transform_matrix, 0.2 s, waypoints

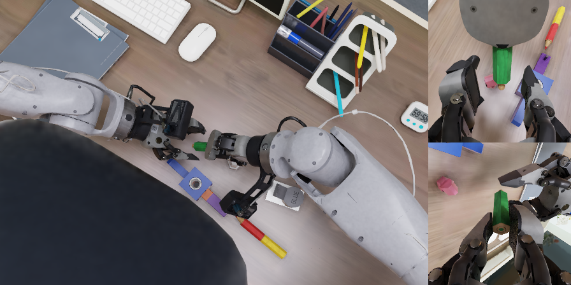R 301 27 186, -23 67 -70, -22 67 71, 19. L 291 62 161, 28 -82 -50, -94 -33 1, 45. Camera 194 -44 967, 15 9 -98, 54 -84 0
right matrix: -0.949 -0.215 -0.230 0.301 -0.315 0.668 0.675 0.027 0.008 0.713 -0.701 0.186; gripper: 0.019
left matrix: 0.174 -0.944 0.280 0.291 -0.464 -0.329 -0.823 0.062 0.869 0.013 -0.495 0.161; gripper: 0.045

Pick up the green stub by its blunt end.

right matrix: -0.949 -0.214 -0.231 0.303 -0.315 0.668 0.674 0.020 0.010 0.713 -0.701 0.192; gripper: 0.000
left matrix: 0.289 -0.907 0.307 0.284 -0.455 -0.412 -0.789 0.076 0.842 0.088 -0.532 0.156; gripper: 0.004
